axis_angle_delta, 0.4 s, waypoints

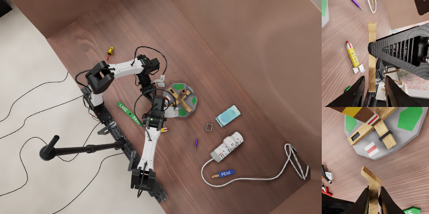R 292 15 157, 36 23 -91, -45 -81 -38, 10. L 277 66 160, -20 -92 -33, -36 -24 90, 25. Camera 181 -132 1406, 8 12 -99, 81 -58 0

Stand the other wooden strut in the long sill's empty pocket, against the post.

right position: -0.1 -0.4 0.2; rotation: -0.58 -0.78 0.24 1.0; gripper: 0.0
left position: -0.8 -3.2 -1.4; rotation: -0.28 -0.56 -0.78 0.4; gripper: 2.4
